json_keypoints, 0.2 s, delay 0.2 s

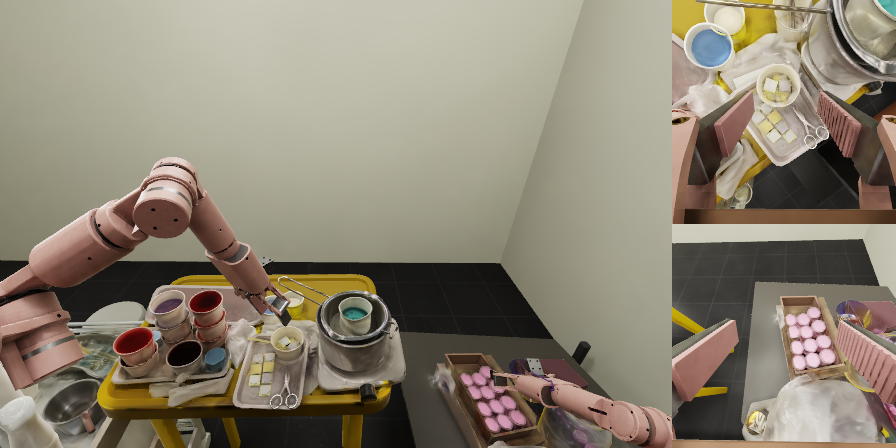R 564 -439 -129, 72 3 -69, 1 -100 -4, 81. L 509 122 140, 19 -27 -94, -56 -82 12, 58. Base. Camera 53 -1 610, 87 0 -50, 0 -100 0
{"right": {"points": [477.5, -442.6, -46.0, 563.9, -388.0, -126.7, 564.7, -489.4, -130.7]}, "left": {"points": [486.6, 154.5, 253.6, 487.5, 90.2, 145.1, 531.4, 153.5, 135.7]}, "base": [0.0, 0.0, 0.000]}

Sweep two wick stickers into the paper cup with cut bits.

{"right": {"points": [477.4, -442.5, -46.1, 564.0, -388.0, -126.7, 564.8, -489.3, -130.6]}, "left": {"points": [486.1, 154.9, 261.7, 487.4, 89.3, 153.7, 532.4, 153.8, 144.1]}, "base": [-0.1, 0.0, 0.000]}
